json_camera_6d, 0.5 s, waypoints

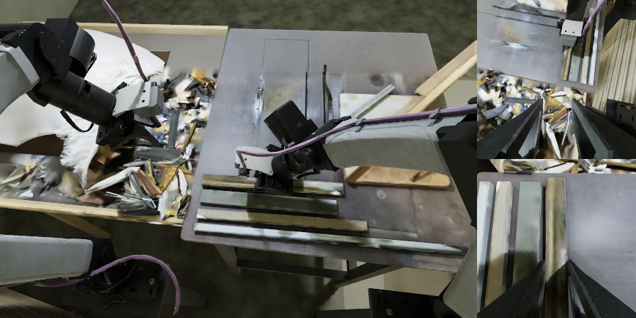R 47 55 656, -49 39 78, 10 -87 49, 29. L -163 -50 533, 62 34 71, 9 87 -49, 39. Camera 619, -6 -48 -87
{"right": {"position": [0.047, 0.055, 0.656], "rotation": [-0.869, -0.313, -0.384, 0.097, -0.868, 0.488], "gripper": 0.029}, "left": {"position": [-0.163, -0.050, 0.533], "rotation": [0.782, -0.363, -0.507, 0.086, 0.868, -0.490], "gripper": 0.039}}

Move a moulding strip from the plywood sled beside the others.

{"right": {"position": [0.048, 0.053, 0.658], "rotation": [-0.873, -0.312, -0.375, 0.106, -0.872, 0.478], "gripper": 0.042}, "left": {"position": [-0.163, -0.050, 0.533], "rotation": [0.782, -0.363, -0.507, 0.086, 0.868, -0.489], "gripper": 0.039}}
